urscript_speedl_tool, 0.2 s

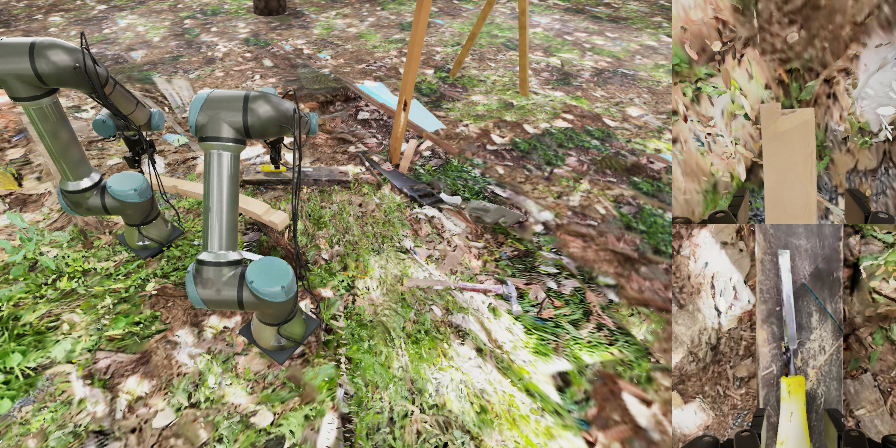R -236 930 1385, 0 99 13, -4 13 -99, 45. L -762 947 1376, 7 100 2, 33 -4 94, 71. Camera 1040, 0 67 74, 100 0 0

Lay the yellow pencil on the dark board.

speedl(in_tool([0.000, 0.000, -0.006, 0.00, 0.00, 0.00]), a=5) # right
rq_move(124) # right
speedl(in_tool([0.000, 0.000, 0.000, 0.00, 0.00, 0.00]), a=5) # left
rq_move(47) # left
